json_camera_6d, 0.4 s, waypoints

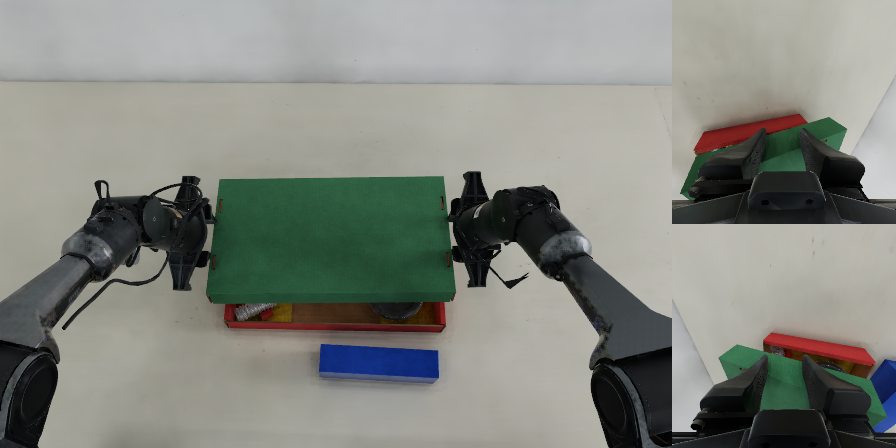R 189 18 876, -15 14 98, 1 99 -14, 44. L -204 21 886, 19 12 97, 5 -99 11, 45. Camera 909, 1 -42 -91
{"right": {"position": [0.189, 0.018, 0.876], "rotation": [0.989, 0.010, 0.151, 0.011, 0.990, -0.142], "gripper": 0.044}, "left": {"position": [-0.204, 0.021, 0.886], "rotation": [-0.980, -0.033, 0.196, 0.055, -0.993, 0.109], "gripper": 0.045}}

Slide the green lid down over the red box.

{"right": {"position": [0.182, 0.029, 0.868], "rotation": [0.984, 0.036, 0.176, -0.016, 0.993, -0.116], "gripper": 0.045}, "left": {"position": [-0.191, 0.030, 0.878], "rotation": [-0.975, -0.001, 0.221, 0.022, -0.996, 0.089], "gripper": 0.045}}
